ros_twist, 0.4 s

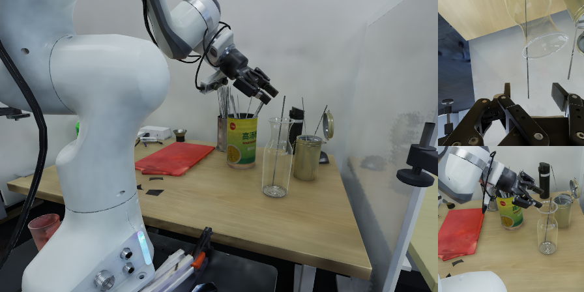R 431 -167 319, 8 -78 -62, 98 -6 20, 61. Camera -218 -335 386, 85 43 -31, 45 -89 0

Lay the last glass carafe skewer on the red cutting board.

twist: {linear: {x: 0.001, y: -0.025, z: -0.021}, angular: {x: -0.01, y: -0.02, z: -0.03}}
gripper: {position: 0.060}
